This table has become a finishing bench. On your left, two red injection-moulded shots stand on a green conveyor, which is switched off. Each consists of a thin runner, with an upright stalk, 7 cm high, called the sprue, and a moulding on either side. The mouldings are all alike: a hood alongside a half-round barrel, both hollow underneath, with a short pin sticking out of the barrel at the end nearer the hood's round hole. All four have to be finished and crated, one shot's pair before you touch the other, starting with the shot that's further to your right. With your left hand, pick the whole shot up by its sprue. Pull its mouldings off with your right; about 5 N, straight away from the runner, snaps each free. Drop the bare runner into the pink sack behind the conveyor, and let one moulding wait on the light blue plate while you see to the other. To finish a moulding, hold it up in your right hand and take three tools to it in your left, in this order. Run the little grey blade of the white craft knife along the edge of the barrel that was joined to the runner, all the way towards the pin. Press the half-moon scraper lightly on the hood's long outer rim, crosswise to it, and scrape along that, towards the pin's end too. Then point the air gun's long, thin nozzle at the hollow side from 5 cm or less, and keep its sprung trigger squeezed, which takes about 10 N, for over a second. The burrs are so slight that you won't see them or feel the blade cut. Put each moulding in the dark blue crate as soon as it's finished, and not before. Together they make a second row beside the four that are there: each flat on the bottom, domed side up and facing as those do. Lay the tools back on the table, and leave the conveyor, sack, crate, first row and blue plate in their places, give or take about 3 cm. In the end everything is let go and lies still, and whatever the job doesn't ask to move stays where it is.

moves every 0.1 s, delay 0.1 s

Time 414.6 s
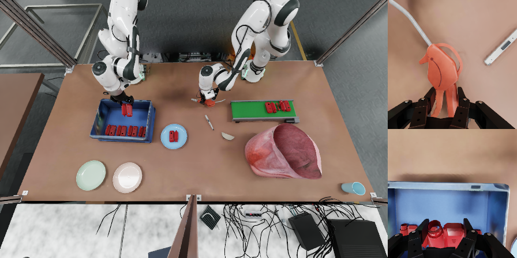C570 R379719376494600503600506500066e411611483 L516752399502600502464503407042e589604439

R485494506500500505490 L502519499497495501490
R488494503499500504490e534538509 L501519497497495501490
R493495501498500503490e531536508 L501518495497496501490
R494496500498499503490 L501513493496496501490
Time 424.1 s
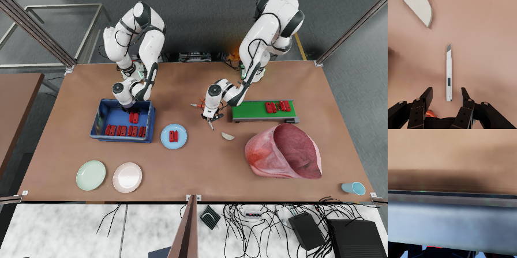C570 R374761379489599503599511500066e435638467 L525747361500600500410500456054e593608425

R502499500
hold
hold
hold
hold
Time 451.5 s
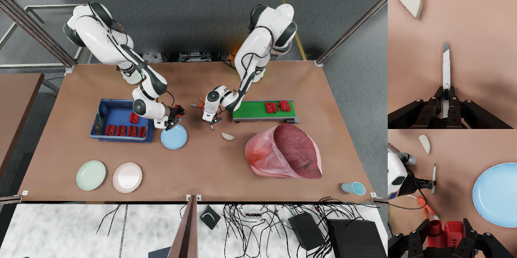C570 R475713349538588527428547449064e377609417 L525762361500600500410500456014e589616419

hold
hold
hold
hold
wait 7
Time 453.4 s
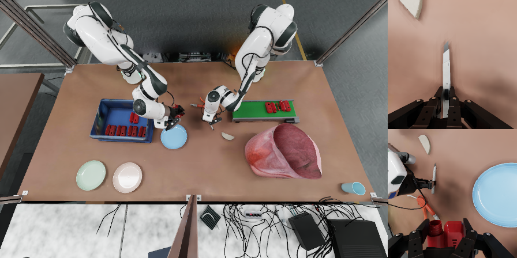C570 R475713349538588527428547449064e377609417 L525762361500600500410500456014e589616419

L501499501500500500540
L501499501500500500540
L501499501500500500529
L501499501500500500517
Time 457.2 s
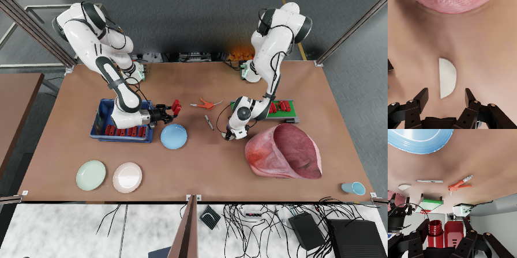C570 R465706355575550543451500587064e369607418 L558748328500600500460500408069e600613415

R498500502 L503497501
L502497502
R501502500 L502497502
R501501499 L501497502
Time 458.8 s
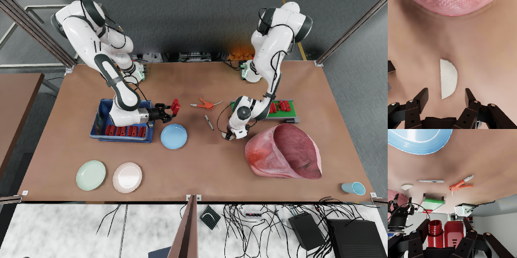C570 R464706356576550541452501588064e368605419 L559747328501600500460500408069e600612416

hold
hold
hold
hold
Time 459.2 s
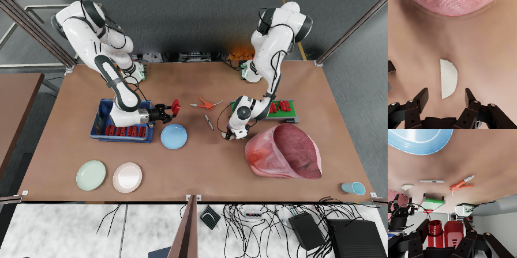C570 R464706355577550541452501588064e368606419 L559747328501600500460501408069e600612416

hold
L500503499
L500507499
L500516498500499501500
L500525497
L500534496499498501500
L499541494
L498540493
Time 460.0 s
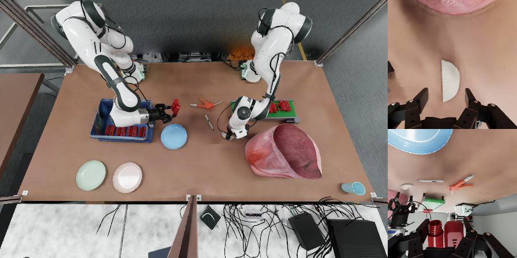C570 R465706356577549541452501588064e368606419 L560752329501600499461500408069e600614415

L497536493
L497527492
L496520491
L496514490
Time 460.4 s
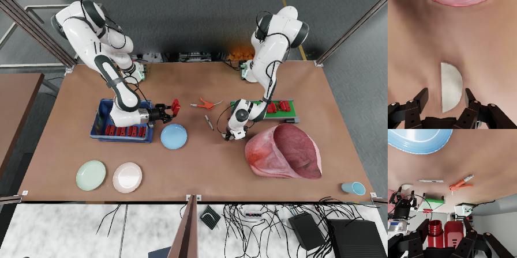C570 R465706356577549541452501588064e368606419 L560760330501600500461500408069e598617412

L496511490
L496510490
L496510490
L496510490
L496510490
L496510491
L497508493
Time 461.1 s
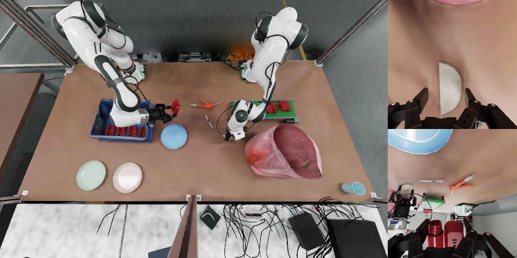C570 R465706356577549541452501588064e368606419 L560761329501600499461499408069e598618411

L497505496
L498501498
L499498500
L500497501
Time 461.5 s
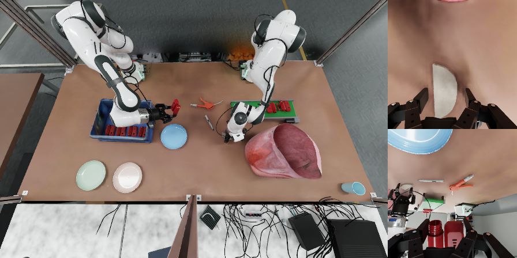C570 R465706356577549541452501588064e368606419 L559763327501600499461499408069e597620409

L500497502
L500498503
L501498503
L501498503
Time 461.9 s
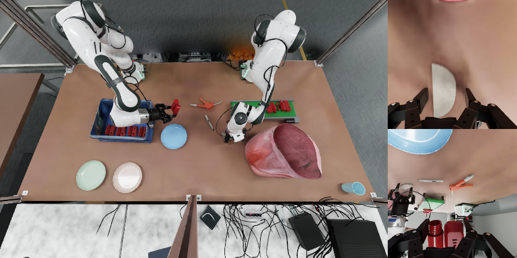C570 R465706356577549541452501588064e368606419 L559763327500600499462499408069e597620409

L501498503
L501498503
L501498503
L501498503
L501498503
L501498503
L501498503
L501498503
L501498503
L500498502
L500498501
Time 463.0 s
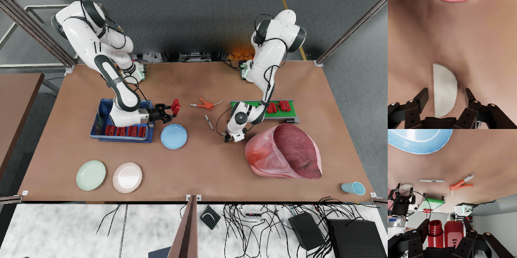C570 R465706355577549541452501588064e368606419 L559763327500600499462499408069e597620409

hold
hold
hold
hold
L500501500501499500460
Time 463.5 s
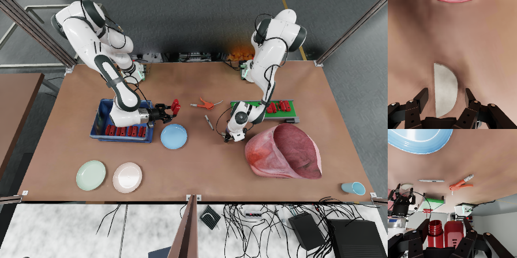C570 R465706355577549541452501588064e368606419 L559762327500600499462499408069e598620410

L500501500501499500460
L500501500501499500460
L500501499500500500460
L500501499500500500460
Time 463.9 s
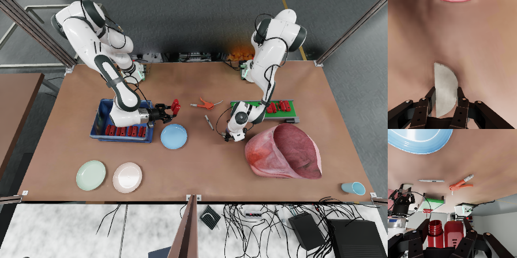C570 R465706356577549541452501588064e368606419 L559762328500600500462500407040e598620410

L500501499500500500460
L500501499500500500460
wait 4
L500498499
L500496499
L496485501499502499490
L493474503499504499490
L482459511496514498490
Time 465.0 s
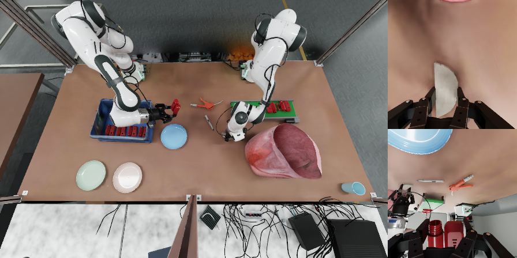C570 R464706356576550541452501588064e368606419 L558761328500600500461500408040e597618411

L473448518493523497490
L461445530489537494490
L454447540486547493490
L448452546484554492490
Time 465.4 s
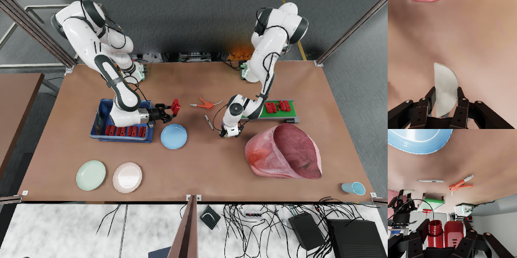C570 R464706356576550541452501588064e368606419 L548748331502600493439495421040e597613418

L445457547482558493490
L443463546481560494490
L442466545481560494490
L441468544482560494490
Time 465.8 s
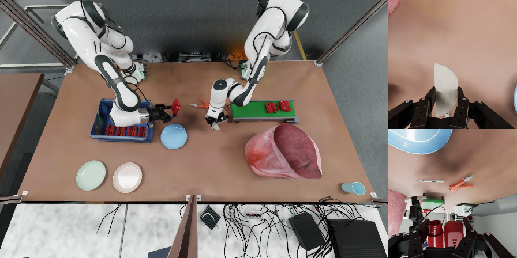C570 R464706356576550541452501588064e368606419 L527735346499596473403492478040e596604431

L440468543482560494490
L438468543482561495490
L436468542482561495490
L435469542483560495490
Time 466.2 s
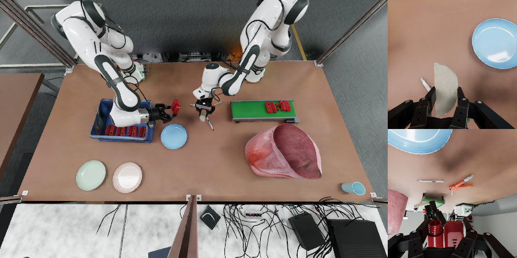C570 R464706356576550541452501588064e368606419 L509727357486592463406499533040e596601437

L434469542483559494490
L432469539484552495490
L429468536485546496490
L430468526489533498490
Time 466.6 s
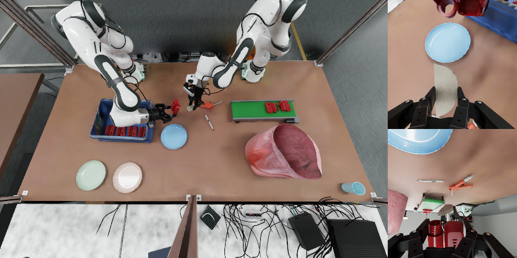C570 R464706356576550541452501588064e368606419 L487718371468587463445515582040e595600440

L431470518492523500490
L444479507496513500490
L454488500498507500490
L468498498500504501490
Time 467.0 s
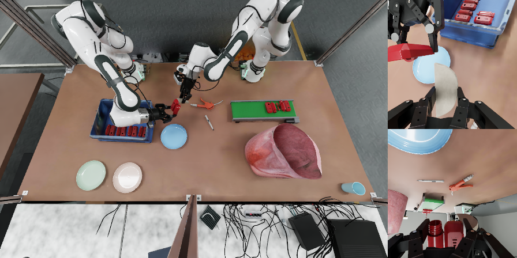C570 R464706356576550541452501588064e368606419 L472708376462585463461522589040e593601440

L477503498
L484506499
L487505500
L488503501
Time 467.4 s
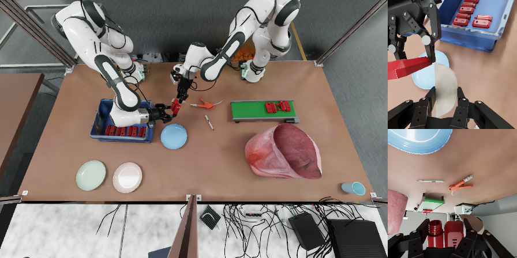C570 R464706356576550541452501588064e368606419 L469708375462585463462522590040e591603439

L489502501
L490502501
L492502501
L495502501
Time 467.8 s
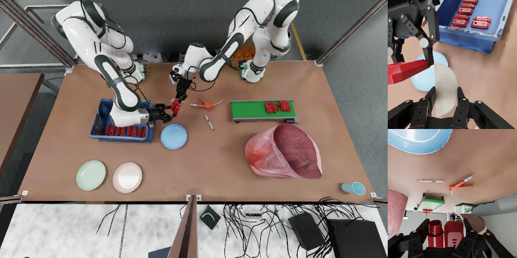C570 R464706356576550541452501588064e368606419 L468708375461585464463522590040e590603438

L498501500
hold
hold
hold
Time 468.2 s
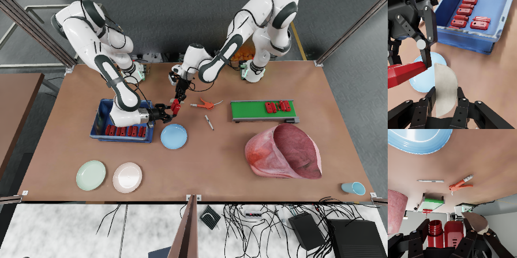C570 R464706356576550541452501588064e368606419 L466709375460584464463521590040e589604437

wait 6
L502499500
L502499500
L502499500
L502499501
L502499501
L502499501
L502499501
L502499501
L502499501
L502499501
L502500500
L503500498
L504500495
L505500491
L506501489499501501490
L506501488
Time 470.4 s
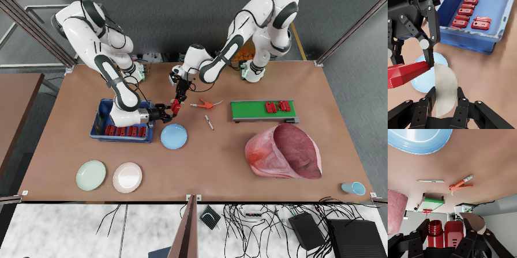C570 R464706356576550541452501588064e368606419 L467709373460584464463521590040e590604437

L505501489
L504501490
L502501493
L501501494
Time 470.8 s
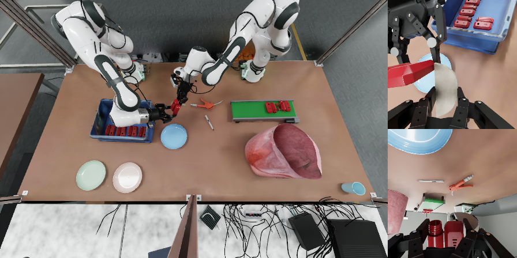C570 R464706356576550541452501588064e368606419 L469709371459584464464522591040e591604436

L502500495
L502499495
L503497496
L505494496
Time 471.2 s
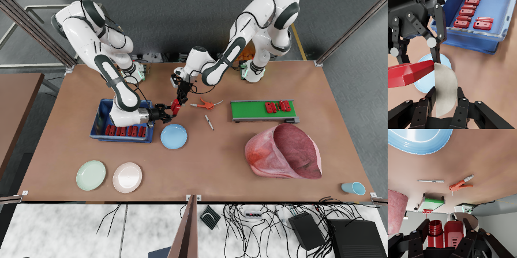C570 R464706355576550541452501588064e368606419 L469709371459584464464521591040e591604436

L506491497
L508488498
L509486499
L510486499
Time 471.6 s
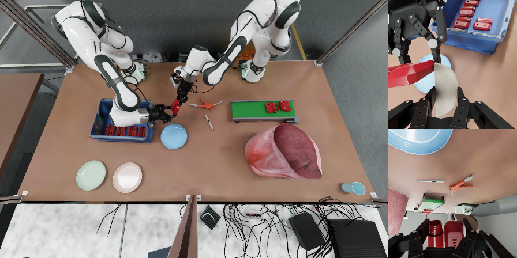C570 R464706355576550541452501588064e368606419 L469706371458584465464521591040e592603437

L511486499
L511487499
L512488499
L512488499
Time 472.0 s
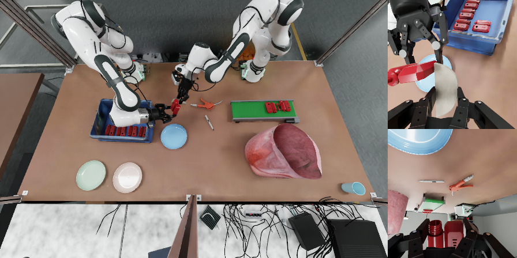C570 R464706355576550541452501588064e368606419 L471703372458583464465521591040e594601439

L512488499
L512488499
L512488499
L512487500
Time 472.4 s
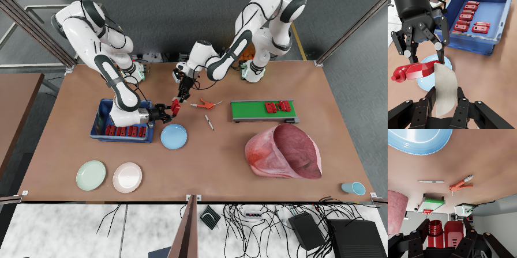C570 R464706355576550541452501588064e368606419 L472700373457583465465521591040e596599441

L512487500
L512487500
L512487500
L512487500
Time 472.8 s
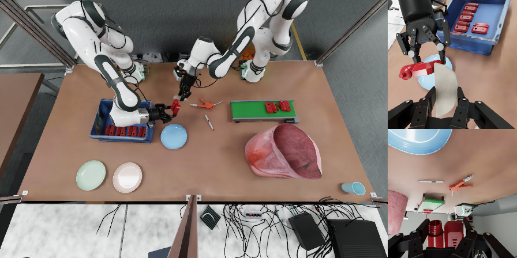C570 R464706356576550541452501588064e368606419 L474697374457583465465521591040e598598443

L513489502
L513490505
L520498508500497498490
L526506511501495498490
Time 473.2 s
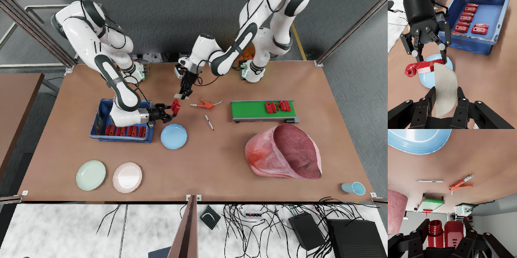C570 R464706356576550541452501588064e368606419 L476694375457583464464521591040e601596447

L538519507504486500490
L547527502507477502490
L553532489510463504490
L557533479512454505490
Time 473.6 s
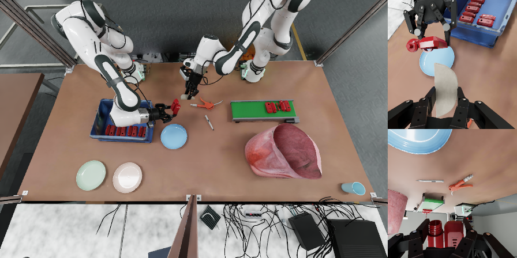C570 R464706356576550541452501588064e368606419 L489702377464586463448515584040e603595449

L557532470514446506490
L556531466514442505490
L554530463515440505490
L551532461515440505490
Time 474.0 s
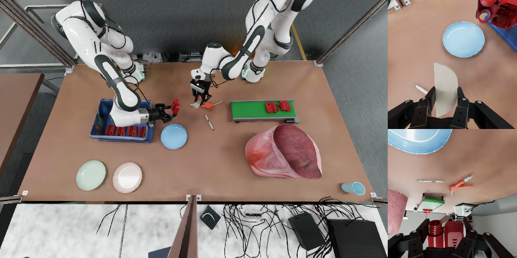C570 R464706356576550541452501588064e368606419 L508712368481590462410500543040e605595448

L548535460517440506490
L544539458518439507490
L540541456518439507490
L538542455518439506490
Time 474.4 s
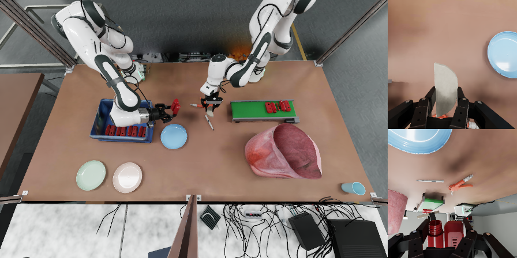C570 R464706356576550541452501588064e368606419 L526721358496596471402490481040e605597442

L537543454518440505490
L537544454518440505490
L536545453516447504490
L536546453515453504490
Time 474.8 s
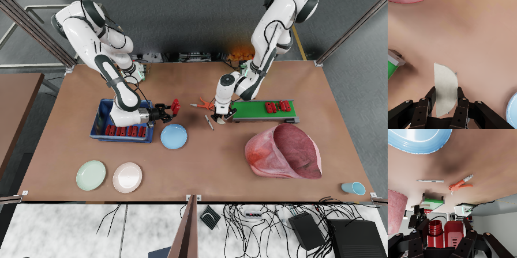C570 R464706356576550541452501588064e368606419 L542732346501599489431492428040e603601432

L535548454511465502490
L534550456509475501490
L527552462506484499490
L521553466504491499490
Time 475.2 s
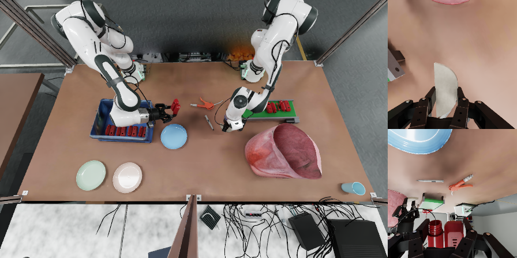C570 R464706356576550541452501588064e368606419 L554742336500600497454497411040e603607421

L510549474502495499490
L502545479
L497536485
L495528488
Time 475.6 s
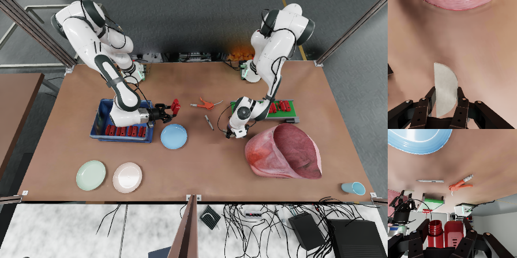C570 R464706356576550541452501588064e368606419 L560756331500600500459500409040e603614413

L495520489
L495515490
L496512490
L496511490
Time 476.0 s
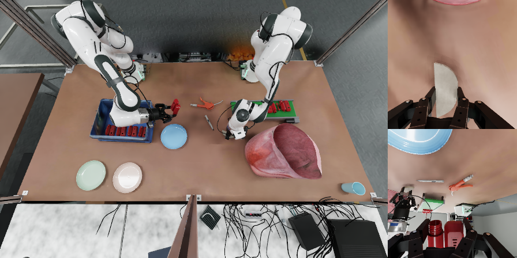C570 R464706356576550541452501588064e368606419 L560758330500600500459500409040e602617411

L496510491
L496511491
L497510492
L498508494
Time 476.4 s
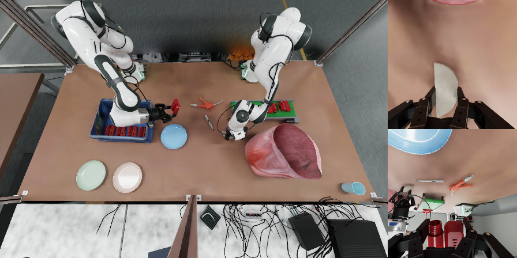C570 R464706356576550541452501588064e368606419 L559760329500600500459500409040e602618410

L499505497
hold
L501498501
L502496501
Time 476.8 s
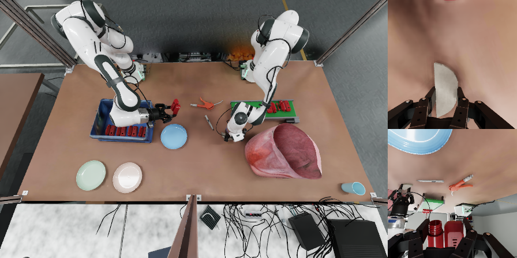C570 R464706356576550541452501588064e368606419 L558762328500600500459500409040e600620408

L502496502
L502497502
L502497502
L502497502
L502497503
L502497503
L502497503
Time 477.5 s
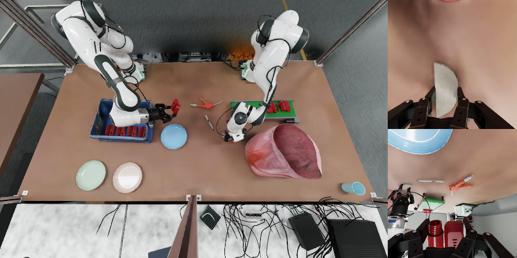C570 R464706356576550541452501588064e368606419 L558762327500600500459500409040e600620408

L501497503
L501497503
L502498503
L501499503
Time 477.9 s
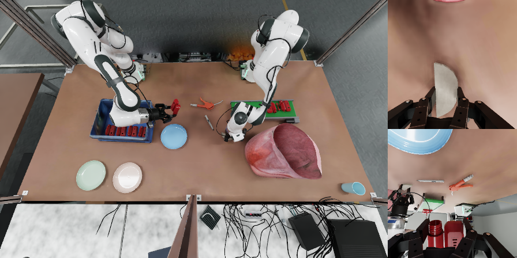C570 R464706356576550541452501588064e368606419 L558761327501600500459500409040e601620408

L501500503
L501500502
hold
hold
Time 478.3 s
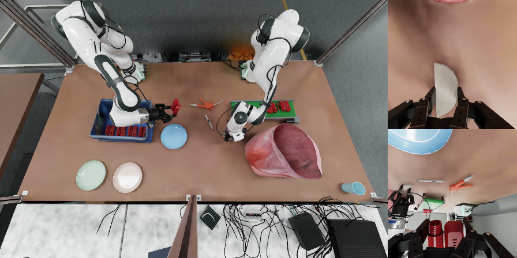C570 R464706356576550541452501588064e368606419 L559761328501600500459500409040e601619409

hold
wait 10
L500500500500500500529
L500500500500500500529
L500500500500500500528
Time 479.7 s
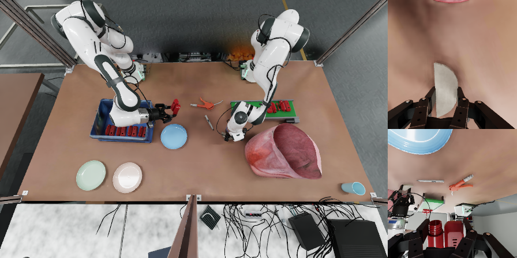C570 R464706356576550541452501588064e368606419 L559761328501600500459500409046e601619409

L500500500500500500522
L500500500500500500510
hold
hold
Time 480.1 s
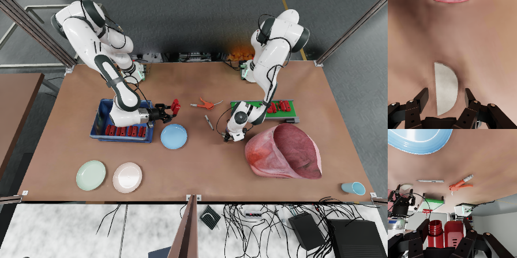C570 R464706356576550541452501588064e368606419 L559761328501600500459500409068e601619409

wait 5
L500497500
L500494500
L497482505
L494472511
L485462528500498500500
L477457544501497500500
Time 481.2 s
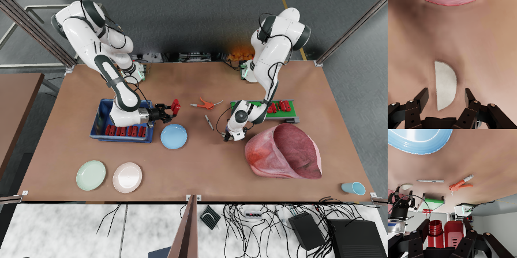C570 R464706356576550541452501588064e368606419 L558757328500600499460500409068e601616411

L467462563501495500500
L461468576501493500500
L458478583501492500522
L457486585501491500522
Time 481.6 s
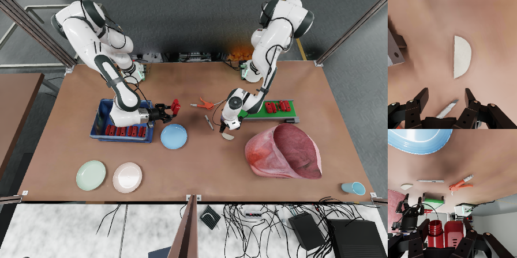C570 R464706356576550541452501588064e368606419 L545745348501600500465500406069e600607424

L457492583500491501521
L457496580499490502509
L456500577499490502500
L456502576499490502500
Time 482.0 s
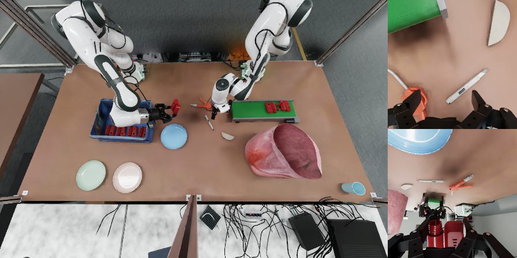C570 R464706356576550541452501588064e368606419 L532743373502600500475501403090e598602434

L457506571499491502500
L459509566499492502500
L468510551499494502500
L475510537499496501500
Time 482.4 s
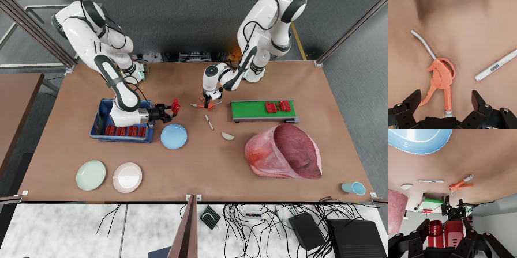C570 R464706356576550541452501588064e368606419 L519746396502600501483501401090e595600440

L484508518
L490506506
L492505499
L493505497
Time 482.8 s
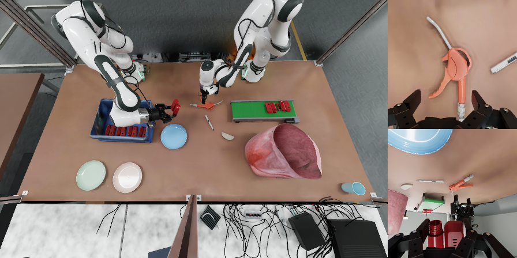C570 R464706356576550541452501588064e368606419 L517746401502600500485501401090e593600442

L493505497
L493505497
L494505497
L496506498
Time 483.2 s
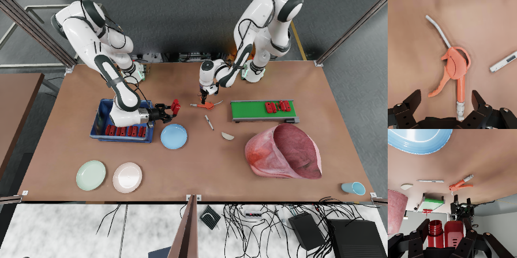C570 R464706356576550541452501588064e368606419 L516746401501600500485500401090e593600442

L497505498
L497503499
L497501499
L497499498
